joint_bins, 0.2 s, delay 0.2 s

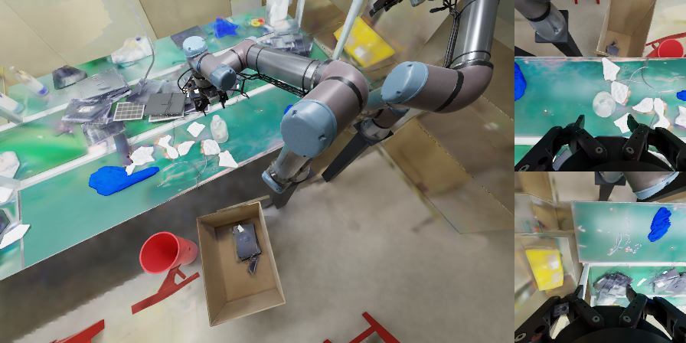R joints 46 -126 111 -93 -70 -40, 374 -321 1193, 46 3 -89, -1 100 3, 88. L joints 108 -96 112 -106 -90 18, 368 529 1000, 0 0 -100, 0 100 0, 88. Camera -263 629 1728, 34 -17 -93, -46 -89 0

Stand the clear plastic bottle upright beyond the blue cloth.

128 128 128 128 128 128 255 128 128 129 127 128 128 255
